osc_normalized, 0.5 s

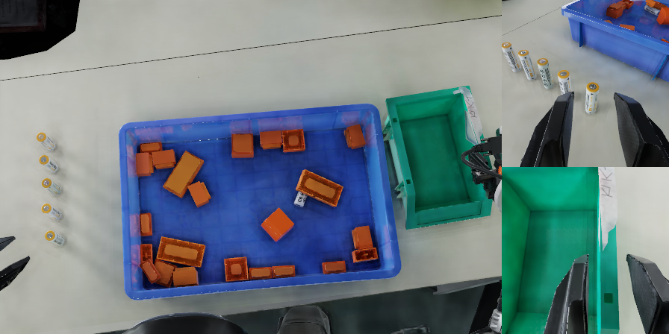R 291 -383 76, 70 8 -71, 10 -100 -2, 27. L 213 255 86, 55 -77 -33, -81 -58 0, 29. Camera 75 -42 932, 26 -2 -97, -9 -100 0

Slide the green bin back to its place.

[0.025, 0.008, 0.003, 0.003, 0.005, 0.007, 1.00, 0.000, 0.000, 0.000, 0.000, 0.000, 0.000, 0.27]
